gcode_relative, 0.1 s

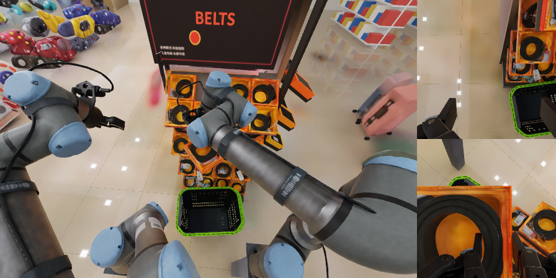R 408 34 1204, -7 26 -96, 74 66 12, 32. L 369 364 1306, 48 1 -88, -1 -100 -2, 88. Camera -48 -45 1777, 64 4 -77, 8 -100 1

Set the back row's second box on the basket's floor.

T1 G91 G1 X-3.5 Y11.1 Z-53.3 A-1.0 B1.2 C4.7 S0.4
